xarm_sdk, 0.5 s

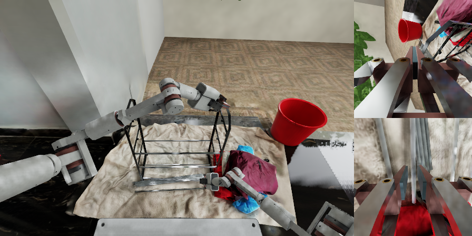R 569 -156 42, 41 17 -89, 91 -4 41, 16. L 635 -196 599, 40 -72 -57, -27 50 -82, 0. Base. Camera 113 1 1051, 71 0 -71, 0 -100 0
right.set_servo_cartesian([569.2, -156.2, 42.3, 155.2, -9.9, 91.9])
right.set_gripper_position(178)
left.set_servo_cartesian([635.1, -196.2, 599.3, -125.0, 0.3, -151.2])
left.set_gripper_position(0)
base.move(0.0, 0.0, 0.0)

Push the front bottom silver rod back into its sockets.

right.set_gripper_position(185)
left.set_servo_cartesian([644.6, -204.6, 582.7, -125.4, 0.6, -151.3])
